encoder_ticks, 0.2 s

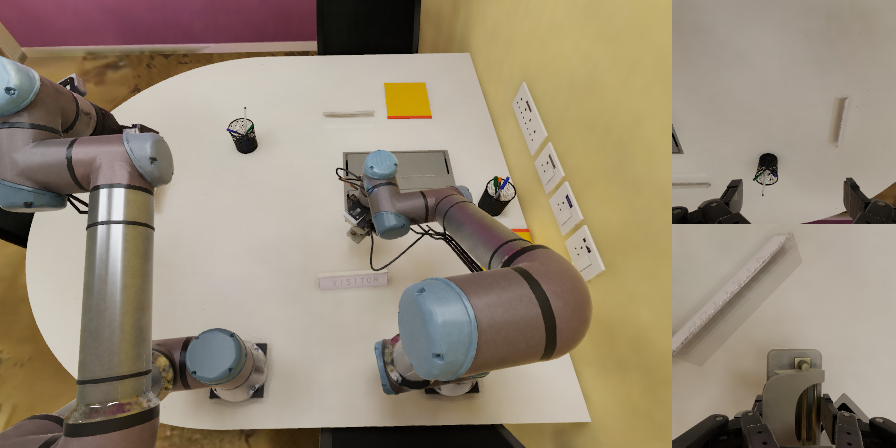R joints 98 -93 130 -131 -86 54, 383 -74 103, 6 7 -100, 71 70 9, 50. L joints 95 -118 102 -102 -93 6, 380 429 476, 49 -1 -87, 3 100 0, 87. Camera -160 11 1043, 51 0 -86, -2 -100 -1
3166,986,3529,560,1068,2663,50,3129,701,3205,885,991,2118,87

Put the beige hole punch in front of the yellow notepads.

2973,820,3655,602,1070,2636,10,3129,701,3205,885,991,2118,87
